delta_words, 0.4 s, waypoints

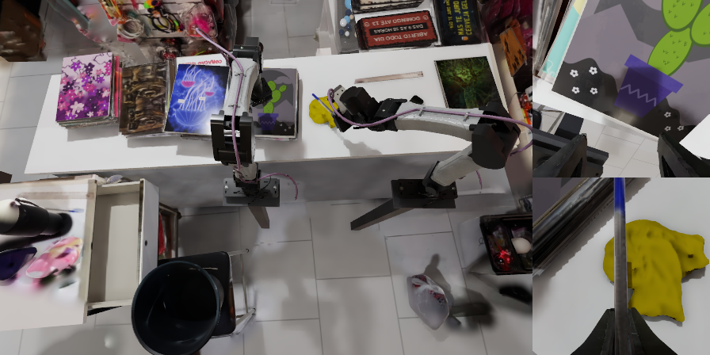R 193 918 488, -38 79 49, 78 -1 63, 8. L -79 871 500, 3 100 -2, 89 -1 45, 46. Camera 1048, -5 96 27, 100 5 0

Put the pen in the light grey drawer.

R left 4 up 8 away 3 tipaway 1 tipleft 2 close 8 L right 55 up 11 away 23 tipaway 3 ccw 5 tipright 1 open 1
